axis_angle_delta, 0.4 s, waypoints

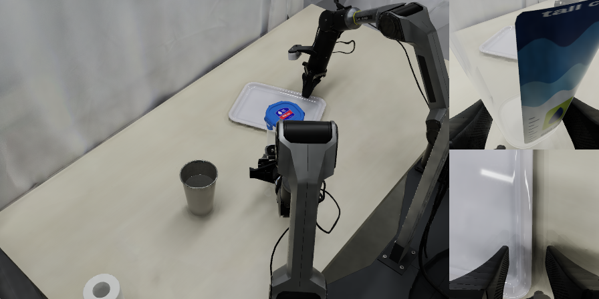R 427 -340 27, 1 33 -94, 33 -89 -31, 37. L 282 -22 78, 65 -65 -38, -71 -71 0, 68. Camera -183 667 964, 48 -50 -72, -73 -69 -1

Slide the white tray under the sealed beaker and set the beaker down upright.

right position: 0.6 0.7 -1.5; rotation: -0.37 -0.93 -0.01 1.5; gripper: 3.6
left position: 0.0 0.0 0.0; gripper: 2.7
